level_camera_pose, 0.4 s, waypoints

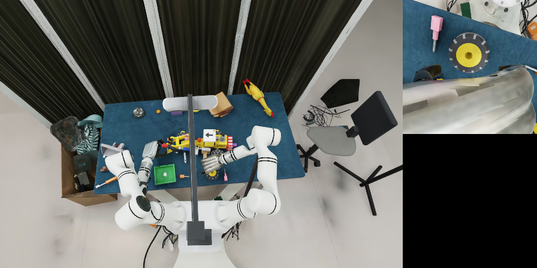R 49 1272 432, 5 100 3, -93 6 -36, 90, tips -9 67 143, -17 146 151, -18 82 83, -33 77 73, -53 77 67. L -210 1257 541, 72 63 31, -27 -16 95, 22, tips -5 94 135, 14 114 158, 19 77 104, 39 77 99, 54 76 80. Camera 1356, 0 89 45, 100 0 0
R512818358505600503407506464090t500500500i500500500m500500500r500500500l500500500 L448814385572563531473484595022t500500500i500500500m500500500r500500500l500500500

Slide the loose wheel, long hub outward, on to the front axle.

R515821355500600500404500472097 L448814385572562531473484595030
